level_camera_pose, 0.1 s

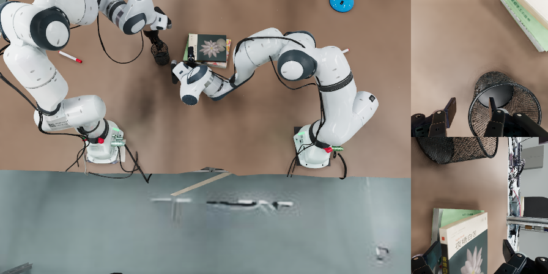R -70 1189 714, -1 45 89, 0 -89 45, 87. L -258 1188 772, 0 100 0, 64 0 -77, 48. Camera 1268, 0 97 23, 100 0 0
R483797428499545589500411545087 L435797443500600500564500423048

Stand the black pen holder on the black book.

R485790421502547588501412547088 L435797443500600500564500423049
